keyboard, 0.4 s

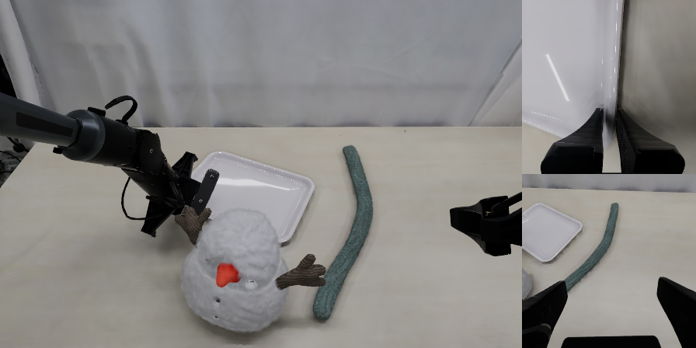R 281 268 247, -13 68 72, 99 0 17, 93. L -137 478 438, 15 92 37, -37 40 -84, 14. Camera 494, 2 66 75, 100 -3 0

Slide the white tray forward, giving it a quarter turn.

R> x1 L> r4 w2 x14
